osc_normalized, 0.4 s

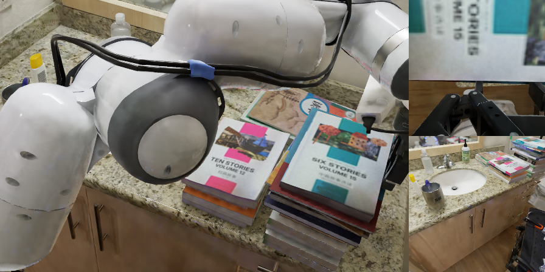R 663 258 209, -1 0 -100, 52 85 -1, 59. Camera 210 -266 813, 13 72 -68, 99 -10 8

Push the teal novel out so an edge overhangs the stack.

[-0.055, 0.033, 0.006, 0.000, 0.000, 0.000, -0.36]
